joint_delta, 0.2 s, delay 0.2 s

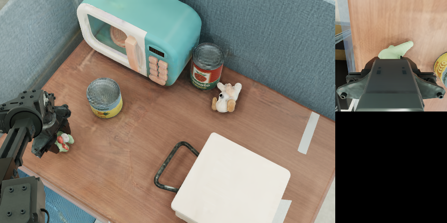R joints 44 11 27 3 49 -55, 214 207 42, 2 0 -100, 99 13 2, 31. Camera 88 -125 765, 36 25 -90, 57 -82 0

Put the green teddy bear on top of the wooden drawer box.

R499451470501565499493
